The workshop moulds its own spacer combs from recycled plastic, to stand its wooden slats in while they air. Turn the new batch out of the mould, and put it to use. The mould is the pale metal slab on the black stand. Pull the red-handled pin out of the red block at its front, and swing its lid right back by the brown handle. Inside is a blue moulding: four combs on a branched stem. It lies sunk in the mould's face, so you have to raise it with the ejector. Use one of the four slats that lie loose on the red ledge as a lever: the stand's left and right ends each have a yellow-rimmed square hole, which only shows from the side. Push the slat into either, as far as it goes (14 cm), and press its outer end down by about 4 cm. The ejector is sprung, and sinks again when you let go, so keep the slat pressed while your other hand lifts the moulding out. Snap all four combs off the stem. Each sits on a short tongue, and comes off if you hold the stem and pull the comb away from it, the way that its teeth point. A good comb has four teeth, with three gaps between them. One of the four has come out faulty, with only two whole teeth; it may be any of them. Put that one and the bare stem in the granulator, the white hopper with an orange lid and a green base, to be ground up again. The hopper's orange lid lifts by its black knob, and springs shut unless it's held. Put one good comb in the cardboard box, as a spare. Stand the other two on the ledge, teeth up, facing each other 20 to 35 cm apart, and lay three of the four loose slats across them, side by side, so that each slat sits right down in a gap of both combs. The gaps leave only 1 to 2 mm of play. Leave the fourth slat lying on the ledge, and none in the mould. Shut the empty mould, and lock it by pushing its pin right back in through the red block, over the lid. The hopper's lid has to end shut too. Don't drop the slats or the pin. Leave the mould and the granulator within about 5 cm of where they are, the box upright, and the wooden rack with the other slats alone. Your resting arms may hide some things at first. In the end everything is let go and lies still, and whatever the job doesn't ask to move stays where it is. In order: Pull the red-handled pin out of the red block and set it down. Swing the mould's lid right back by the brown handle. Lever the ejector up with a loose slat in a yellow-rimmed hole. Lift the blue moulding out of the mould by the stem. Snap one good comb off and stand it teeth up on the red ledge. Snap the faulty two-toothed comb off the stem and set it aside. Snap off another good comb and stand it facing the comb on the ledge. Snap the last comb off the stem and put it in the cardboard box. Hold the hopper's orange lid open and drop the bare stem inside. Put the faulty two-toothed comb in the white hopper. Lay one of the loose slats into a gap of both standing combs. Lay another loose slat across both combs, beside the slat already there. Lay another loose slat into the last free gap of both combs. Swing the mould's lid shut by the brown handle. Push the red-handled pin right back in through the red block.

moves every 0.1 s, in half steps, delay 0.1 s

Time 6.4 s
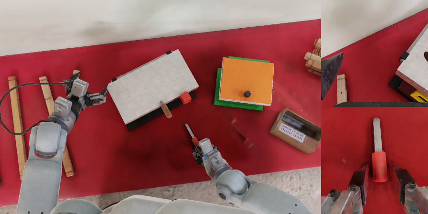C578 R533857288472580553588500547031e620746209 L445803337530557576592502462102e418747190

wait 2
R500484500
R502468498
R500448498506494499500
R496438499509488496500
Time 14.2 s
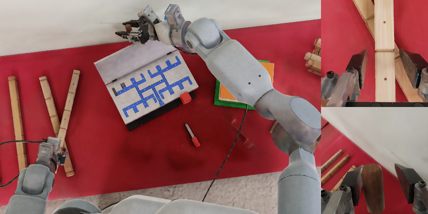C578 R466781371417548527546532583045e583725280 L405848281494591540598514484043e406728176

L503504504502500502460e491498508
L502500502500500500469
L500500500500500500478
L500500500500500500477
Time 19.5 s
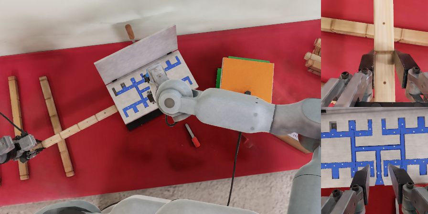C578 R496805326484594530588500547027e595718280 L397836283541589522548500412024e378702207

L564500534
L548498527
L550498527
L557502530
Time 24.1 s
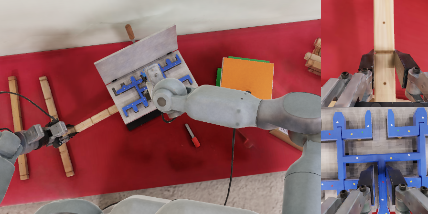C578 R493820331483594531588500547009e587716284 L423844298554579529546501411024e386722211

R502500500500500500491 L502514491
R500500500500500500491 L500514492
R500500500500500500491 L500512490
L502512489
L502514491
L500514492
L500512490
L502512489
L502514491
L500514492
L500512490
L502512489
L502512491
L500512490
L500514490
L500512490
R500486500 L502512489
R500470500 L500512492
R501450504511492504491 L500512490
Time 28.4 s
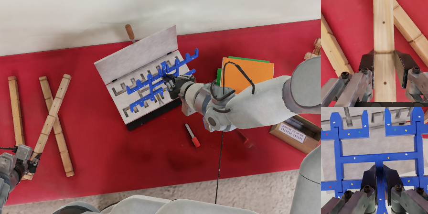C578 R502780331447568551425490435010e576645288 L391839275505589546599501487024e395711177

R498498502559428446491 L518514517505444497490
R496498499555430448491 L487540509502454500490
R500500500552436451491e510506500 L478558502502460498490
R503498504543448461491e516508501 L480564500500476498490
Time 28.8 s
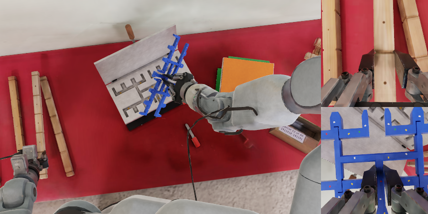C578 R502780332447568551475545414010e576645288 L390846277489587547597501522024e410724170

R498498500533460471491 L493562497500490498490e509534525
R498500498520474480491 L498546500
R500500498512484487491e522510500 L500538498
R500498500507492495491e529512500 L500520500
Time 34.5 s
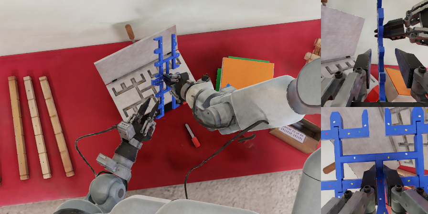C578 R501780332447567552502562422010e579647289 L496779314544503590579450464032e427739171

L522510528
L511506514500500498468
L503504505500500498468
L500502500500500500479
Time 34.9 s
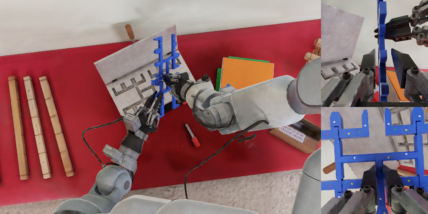C578 R501780332447567552502562422010e579647289 L499781319544503590578450463015e427744177

L500500500500500500493
L500500500500500500493
L500500500500500500493
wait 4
L493494493
L486488489
Re545522499 L479482478
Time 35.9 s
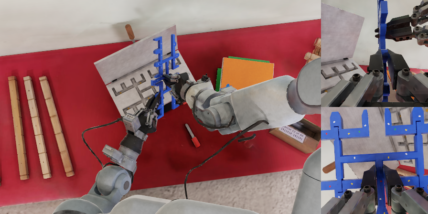C578 R500780331446567551503562422010e581648288 L498780318544503590579450464008e425742176

R509502506e558530497 L476478470e464466483
R510502508 L461490469501504504493e449458490
R501500506 L451508469498510509493
R493500497e542526496 L416534478496520521493
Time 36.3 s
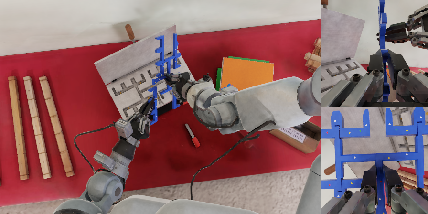C578 R502780332447567552502563422010e587651288 L493778313546503589578451462008e417736175

R495500497e554534493 L391552487494530532493
R495498497490510510491 L371566495494532540493
R493498495485518515491 L368566493494534540493
R495498497469538531491e570560484 L372578501492534540493
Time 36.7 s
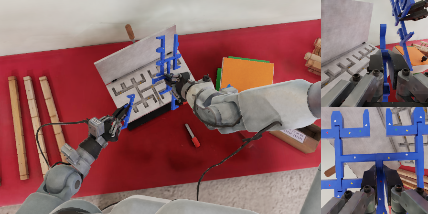C578 R502780332447567552497559420010e596657287 L472788310562518576577466446008e398724184

R493498495456554543491e589582476 L373588509492534540493e442466577
R493500495447566551491 L388596522494536540493e459492590
R487496494444570556491 L395604537494536542493
R489494498442572558491 L414612548494536540493
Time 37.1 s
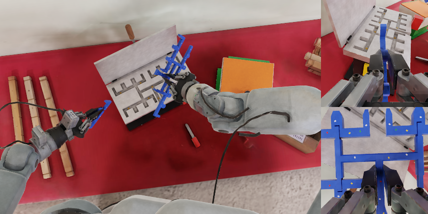C578 R503781331449569551448522418010e610671282 L450806311572541556566484427008e386718201

R492494500444572558491 L427618553493534538493
R492494502444574558491 L439620561493532538493
R492494500444574558491e540596455 L444618566495532536493
R492494502444572558491e533596453 L457602561496526529493
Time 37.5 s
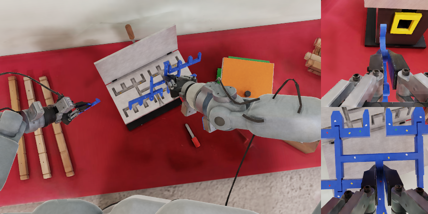C578 R502781331448569550415464461010e620688275 L437831320570564533546496411008e388727223

R494496499444572558491 L462592554497522525493
R495494503446574558491 L474570536499512515493
R494494501444574558491 L486554521499502506493
R494496499446570558491 L490542502
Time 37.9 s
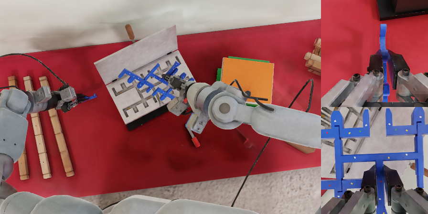C578 R502780331447568550436429529010e624705266 L431848328564574523534501406008e397737241

R496494503450568555491e498596439 L496530501
R498496502458556545491e491586445 L496516501
R496496501467546537491 L498506500
R498496502478532523491
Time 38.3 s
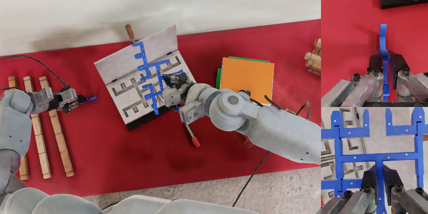C578 R502780331446567551491435575010e624722255 L431853328563574523534500406008e401739244

R496494499487518515491
R494492501496508509491
R496496501
R498496500
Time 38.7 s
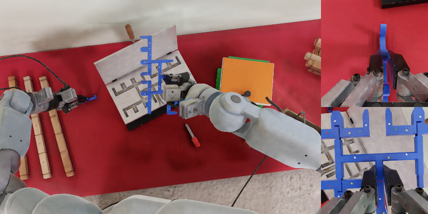C578 R501780331446567552500439579010e623727252 L431853329563574523534500406008e401739244

R498496500
R498496500
R498496500
R498494500
R498494500
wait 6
L500500500500500500521
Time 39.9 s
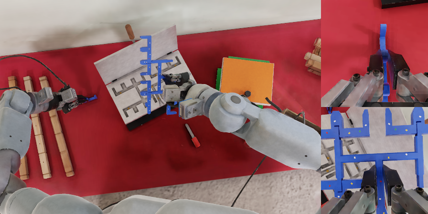C578 R501780331446566552501439579010e623727252 L431853329563574523534500406008e401739244

L500500500500500500521
L500500500500500500517
L500500500500500500506
hold
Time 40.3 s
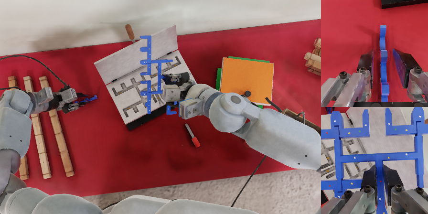C578 R501780331446566552501439579010e623727252 L431853329563574523534500406027e400739244

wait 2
L496482499
L493462497
L501430494498496490500
L516408489496492478500
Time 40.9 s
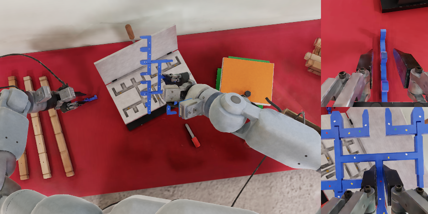C578 R501780331446566552501439579010e623727252 L430847329564573523535499406027e398737242

L541392482491482455500
L564384475485474436500
L571390468483472432500
L575390467484470430500
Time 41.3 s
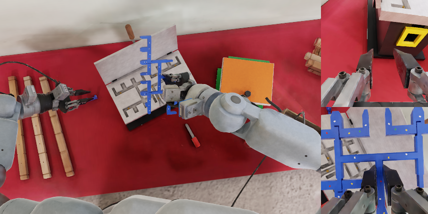C578 R501780331446566552501439579010e623727252 L441824326583548530544477413027e394735232

L584394463484470430500
L590400460484472428500
L598404458486472427500
L600410460484472430500
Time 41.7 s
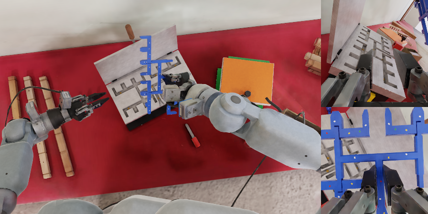C578 R501780331446566552501439579010e623727252 L458801320588505546541444428027e400741216

L589426464486476442500
L574436471490480451500
L546454483493486467500
L530472486496492480500
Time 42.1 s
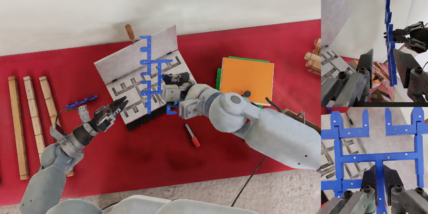C578 R501780331446566552501439579010e623727252 L475787314575476561525425439027e412747200

L511486494498498492500e502498489
L504496497e496496499
hold
hold
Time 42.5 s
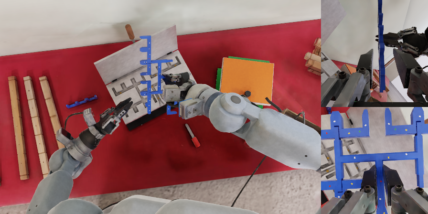C578 R501780331446566552501439579010e623727252 L478784313572472563522423440027e414748197

hold
L512498508
L526494517
L542488524500500498500
L550486527
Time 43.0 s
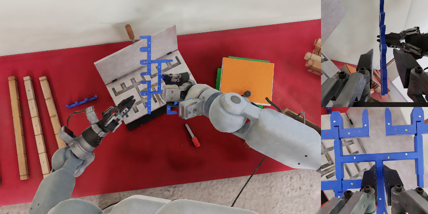C578 R501780331446566552501439579010e623727252 L481784315572473563523423441027e415749198

L543486522500502498500
L532488518
L516494509500502500473
L509496502500502498473
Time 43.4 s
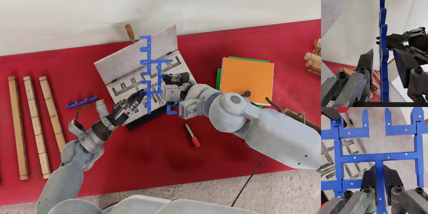C578 R501780331446566552501439579010e623727252 L488782319573472563522422441023e418751200

L502500500500500500483
L500500500500500500493
L500500500500500500493
L500500500500500500493
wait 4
L489498498
L479496498
L466496492
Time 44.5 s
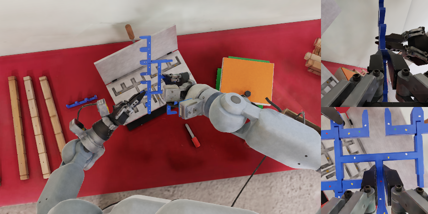C578 R500779331445566552501439579010e623727252 L488781319573472562521422440008e417750200

R505504503 L457500490
R509506506 L452514475499500506493
R512506508 L455528460500502512493
R507502507 L466556429504510530493
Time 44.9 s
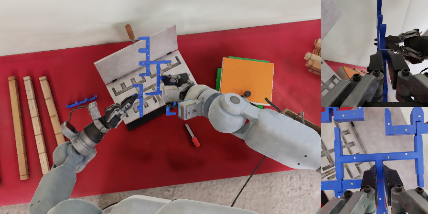C578 R501780331446566552501439579009e623727252 L480783314575474561523424440008e412746198

L478576409509518543493
L476584399510520549493
L478584396510520551493
L492590406511522555493
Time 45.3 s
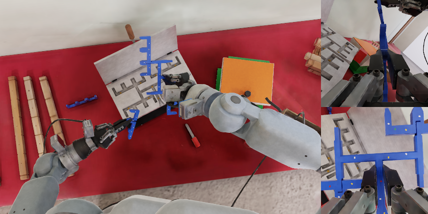C578 R501780331446566552501439579009e623727252 L477797297587495550536437431008e404739196

L506592417511524557493
L533588442511524557493
L553588461513524557493
L580578492513526555493
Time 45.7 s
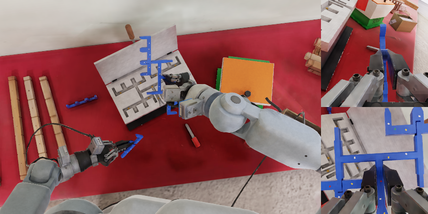C578 R501780331446566552501439579010e623727252 L479819283588531536546463419008e398732195

L595576516512524553493
L605562538515524546493e538560546
L610562540512522542493
L593556539511518537493
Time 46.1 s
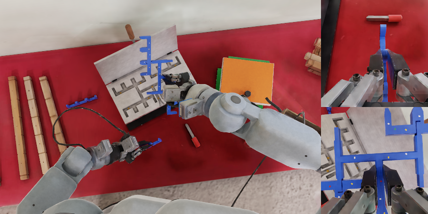C578 R501780331446566552501439579010e623727252 L496838285574563525541488410008e402739202

L578550532510516529493
L546548517505508517493
L524542508501502506493
L502540500
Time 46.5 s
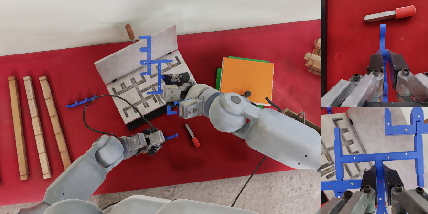C578 R501780331446566552501439579010e623727252 L509848291564573523534500406008e411749211

L498530500
L498516500
L500506500
hold
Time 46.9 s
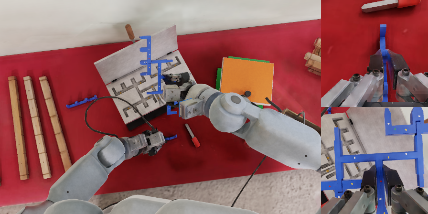C578 R501780331446566552501439579010e623727252 L508853291563574523534500406008e413751212

hold
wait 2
L500500500500500500521
L500500500500500500521
L500500500500500500517
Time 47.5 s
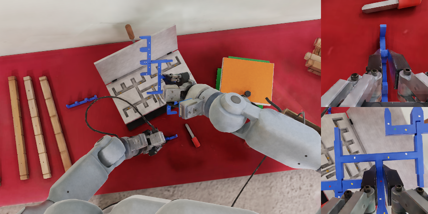C578 R501780331446566552501439579010e623727252 L509853291563574523534500406016e413751212

L500500500500500500506
hold
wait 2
L498484498
L496468499
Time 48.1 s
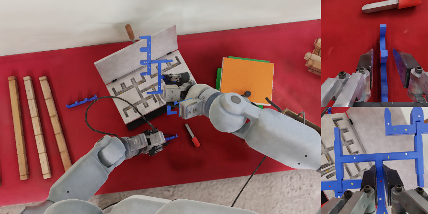C578 R501780331446566552501439579010e623727252 L509853291563574523534500406027e412750212

L483432497498498492500
L473402495497494484500
L455386501494486469500
L451378501491482455500
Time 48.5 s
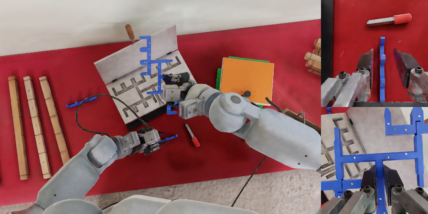C578 R501780331446566552501439579010e623727252 L506837291570568524537494407027e406745208

L436386505489478453500
L436384506489478453500
L438388518488478451500
L441390532488476449500
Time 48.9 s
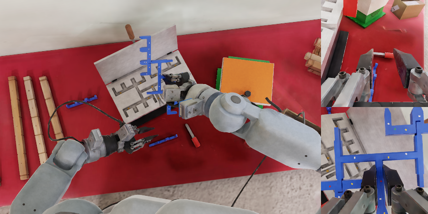C578 R501780331446566552501439579010e623727252 L496811292586540531544471415027e399735198

L443400554488476449500
L448406565488476447500
L456416588488476447500e540544504
L462424599488476449500e548556517
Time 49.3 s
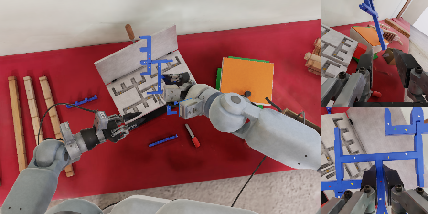C578 R501780331446566552501439579010e623727252 L486789304589508544541445427027e402736196

L468428606490476451500
L470434604491478455500
L477446588493484463500
L481454571496486468500
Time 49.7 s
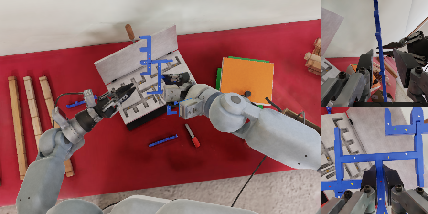C578 R501780331446566552501439579010e623727252 L479773326578480560528426439027e412747200

L487470547496490478500
L491484528498494488500
L493490514
L497496505
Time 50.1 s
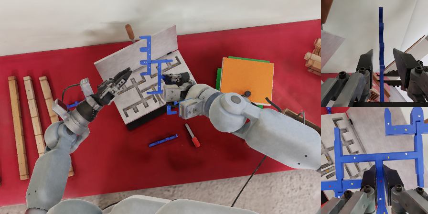C578 R501780331446566552501439579010e623727252 L478769333572473564523422441027e416751203

hold
hold
L512496510
L526494517500502498500
L545490522
